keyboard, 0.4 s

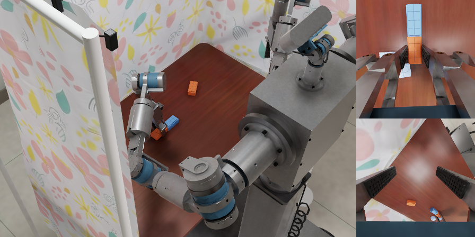R 358 1302 1351, 0 100 -1, 2 -1 -100, 92. L -72 1441 1140, 17 96 20, 75 0 -66, 31. Camera 1463, 0 77 64, 100 0 0

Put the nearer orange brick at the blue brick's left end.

R> a47 f17 w4 k1 q12 j1 x6 L> r13 w2 z15
